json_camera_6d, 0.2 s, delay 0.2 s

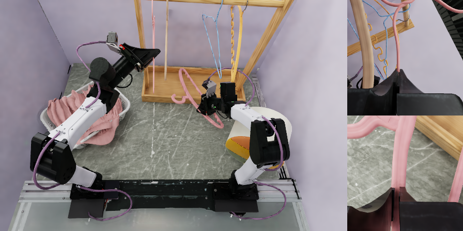R 126 -32 1035, -66 -12 74, 72 -39 58, 8. L -65 -223 720, 69 -72 8, 8 -3 -100, 2. Camera 966, 4 -52 -86
{"right": {"position": [0.126, -0.032, 1.035], "rotation": [-0.218, -0.913, -0.345, 0.718, -0.389, 0.577], "gripper": 0.008}, "left": {"position": [-0.065, -0.223, 0.720], "rotation": [-0.719, -0.695, -0.032, 0.076, -0.033, -0.997], "gripper": 0.002}}

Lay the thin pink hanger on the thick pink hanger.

{"right": {"position": [0.102, 0.010, 1.015], "rotation": [-0.463, -0.708, -0.534, 0.424, -0.706, 0.568], "gripper": 0.000}, "left": {"position": [-0.066, -0.221, 0.715], "rotation": [-0.719, -0.694, -0.036, 0.072, -0.022, -0.997], "gripper": 0.000}}
